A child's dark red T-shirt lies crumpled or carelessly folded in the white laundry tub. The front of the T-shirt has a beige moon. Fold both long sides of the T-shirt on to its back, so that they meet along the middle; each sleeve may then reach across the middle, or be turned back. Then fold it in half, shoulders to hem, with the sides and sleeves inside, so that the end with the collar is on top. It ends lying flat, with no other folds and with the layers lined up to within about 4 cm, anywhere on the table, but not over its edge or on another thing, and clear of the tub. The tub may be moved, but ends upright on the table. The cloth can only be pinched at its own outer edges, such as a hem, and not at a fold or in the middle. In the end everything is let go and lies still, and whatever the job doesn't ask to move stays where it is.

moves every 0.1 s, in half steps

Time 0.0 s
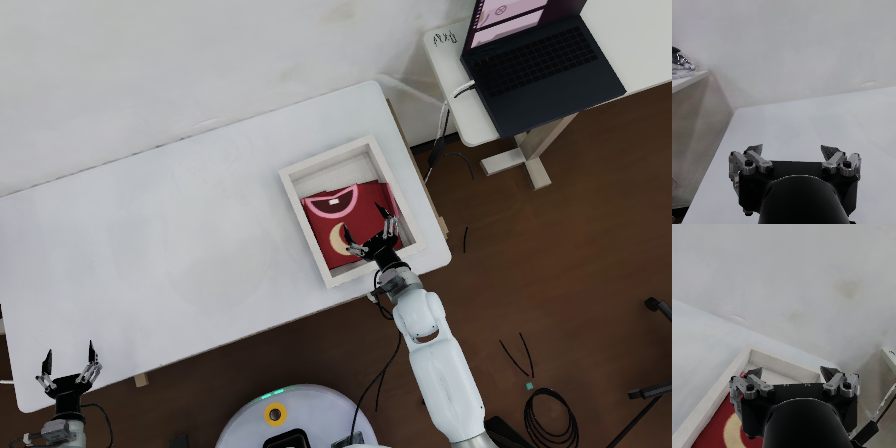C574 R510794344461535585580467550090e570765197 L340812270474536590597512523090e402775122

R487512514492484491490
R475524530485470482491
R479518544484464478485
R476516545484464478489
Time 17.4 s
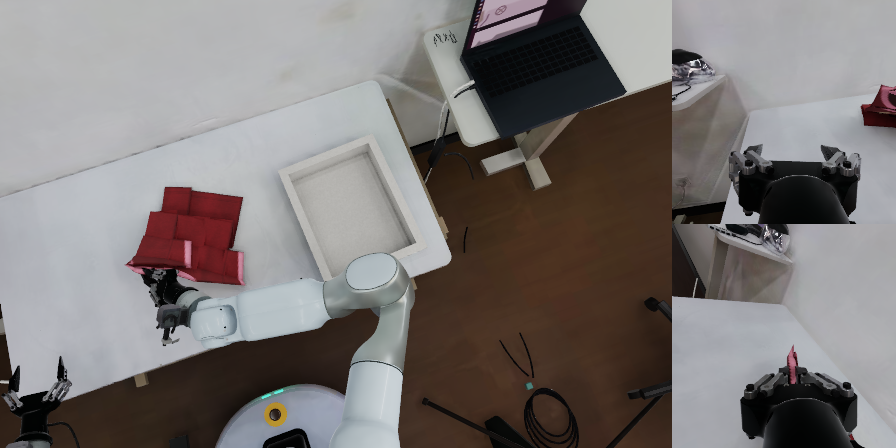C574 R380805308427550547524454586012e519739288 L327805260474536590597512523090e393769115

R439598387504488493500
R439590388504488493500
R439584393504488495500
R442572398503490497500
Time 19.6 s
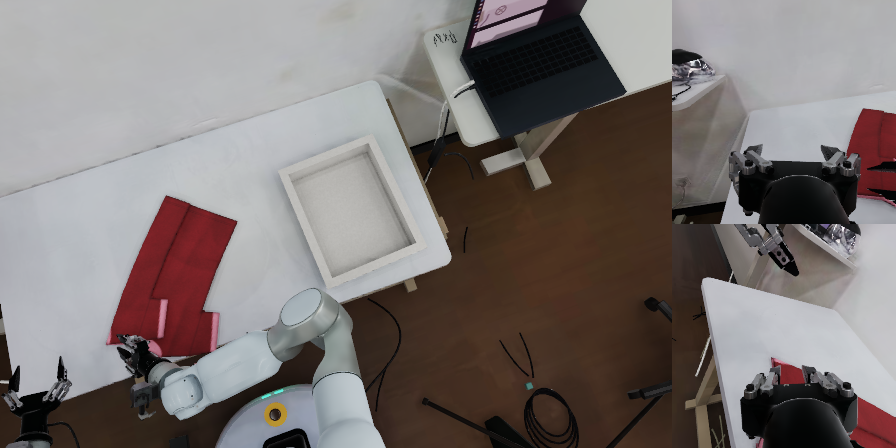C574 R359832271425551542511448585035e491759276 L327805260474536590597512523090e392768115

R511472480
R522442461
R524416462 L547508522492510491495
R524406479 L597516543486522485495
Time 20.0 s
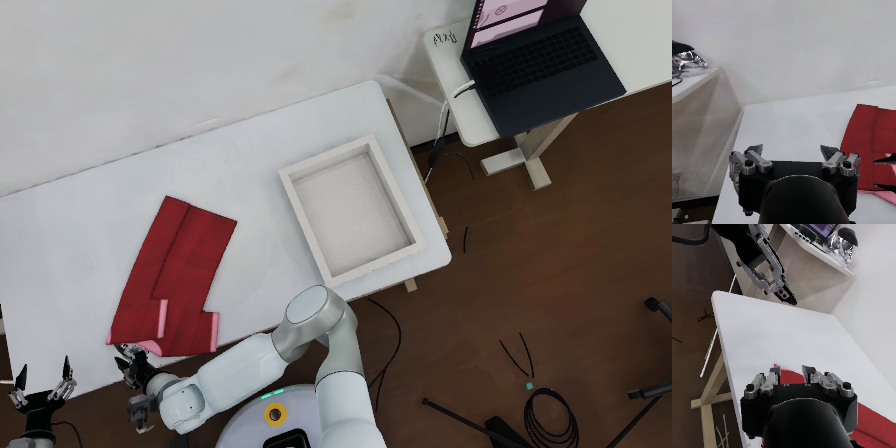C574 R362823265425552541510448585035e494758277 L330807261477540589597510521089e392768115

R552424514 L623508561487528483494
R580446538 L623510561486528480494
R606472561 L622510563486528480494
R609478564e601428538 L621510562485528482494
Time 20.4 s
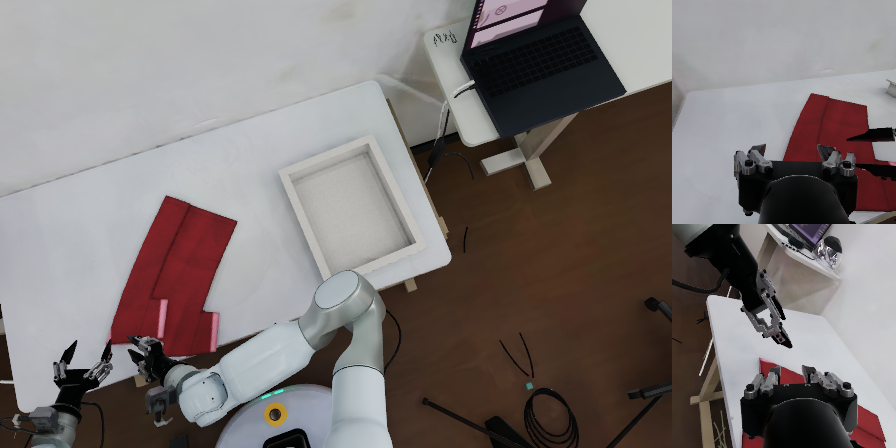C574 R377810270424551540511449585035e510750283 L357812273503553585600496499080e381771123

R612482568e604422531 L621510562486528480494e432518564
R614480570 L621510562486528480494e417510571
R614480568 L615516558482526483494
R615480566 L620518557483528482494
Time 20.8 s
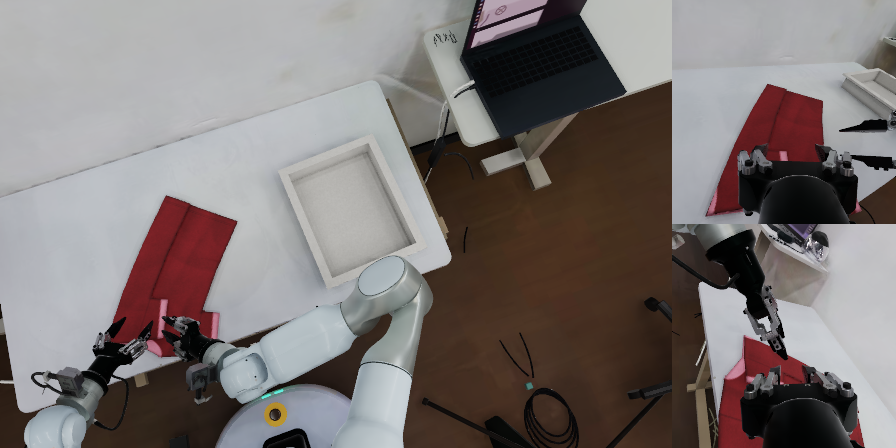C574 R397807281424551540510449585035e531736286 L382814285527560576596479482073e362771137

R614480568 L612526550484528486494
R615480571 L609532552484526486494e413476620
R616480569 L586548546489520490494e452492604
R616480569 L559562543494514494494
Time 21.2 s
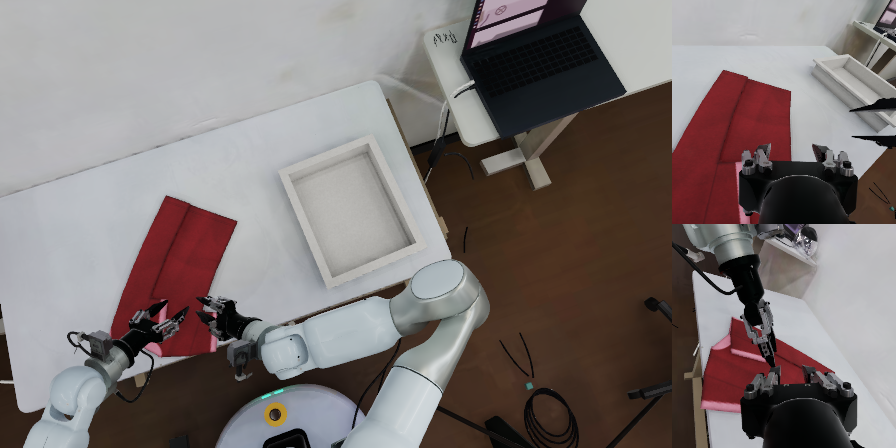C574 R418803292424551539510449585035e551724281 L401822294543563564590469470065e346767157

R575486547e577472454 L537578527495506496494
R535494527503506499500e534496475 L522580522498502499494e503508541
R506498502 L508552509498500499494e492496523
L499520502497500501494
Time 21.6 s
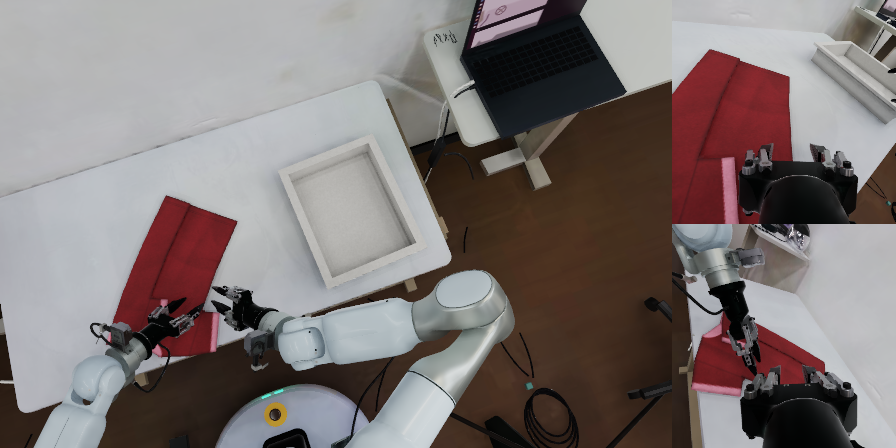C574 R424802296425551542511448584035e559721276 L406834297546564562589466469059e347769164

L496498505502500501494
L501496504502500501494
L499498502500500500494
L500498500500500500494
